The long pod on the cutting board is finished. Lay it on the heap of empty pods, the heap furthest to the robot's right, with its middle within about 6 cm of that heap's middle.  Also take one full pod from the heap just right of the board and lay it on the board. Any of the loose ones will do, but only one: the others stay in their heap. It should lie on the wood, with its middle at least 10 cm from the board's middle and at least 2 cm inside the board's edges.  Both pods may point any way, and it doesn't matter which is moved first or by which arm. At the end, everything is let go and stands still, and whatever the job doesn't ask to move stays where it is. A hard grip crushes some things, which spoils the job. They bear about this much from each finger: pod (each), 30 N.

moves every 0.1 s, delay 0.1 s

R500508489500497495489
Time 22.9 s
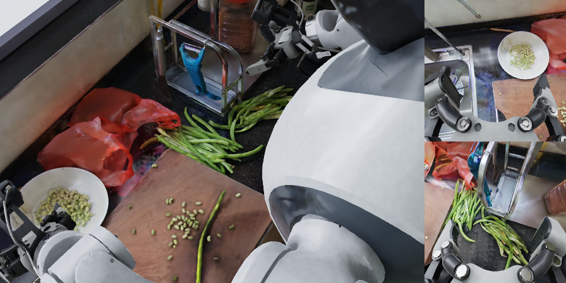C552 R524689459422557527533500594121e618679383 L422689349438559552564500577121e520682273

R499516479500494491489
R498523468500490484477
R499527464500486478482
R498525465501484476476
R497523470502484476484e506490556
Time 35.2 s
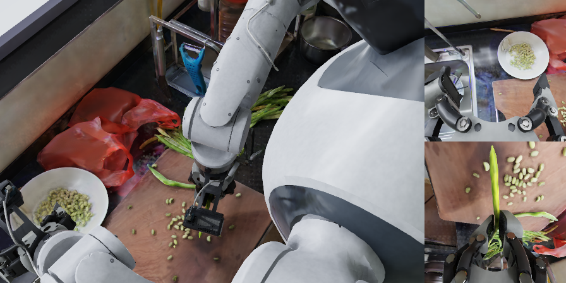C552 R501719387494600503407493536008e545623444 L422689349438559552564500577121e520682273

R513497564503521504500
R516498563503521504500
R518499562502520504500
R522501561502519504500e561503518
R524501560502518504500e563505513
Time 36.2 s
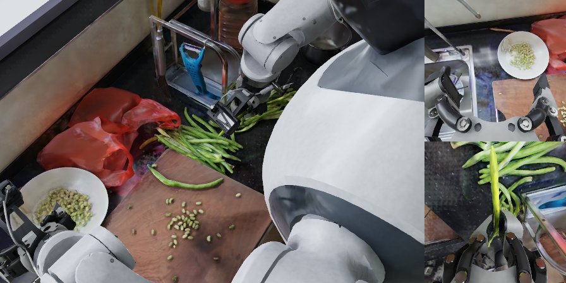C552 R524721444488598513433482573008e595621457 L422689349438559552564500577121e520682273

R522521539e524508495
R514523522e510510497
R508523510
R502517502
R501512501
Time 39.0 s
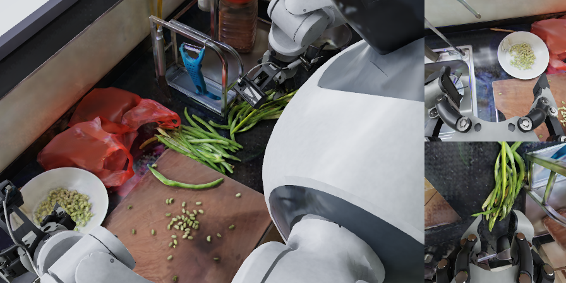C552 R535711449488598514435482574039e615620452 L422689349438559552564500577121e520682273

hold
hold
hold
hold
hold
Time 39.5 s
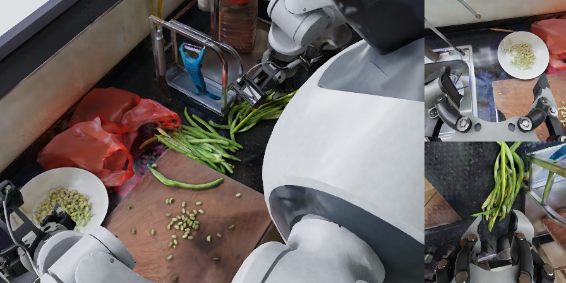C552 R535711449488598514435482574039e615620452 L422689349438559552564500577121e520682273

hold
hold
hold
hold
hold
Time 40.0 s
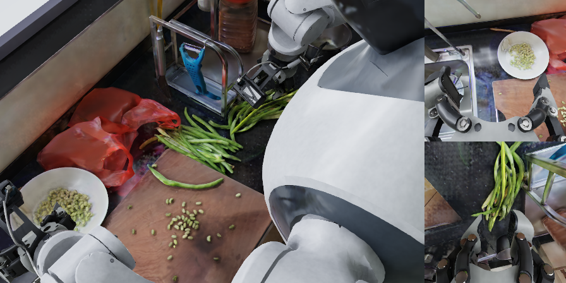C552 R535711449488598514435482574039e615620452 L422689349438559552564500577121e520682273

done
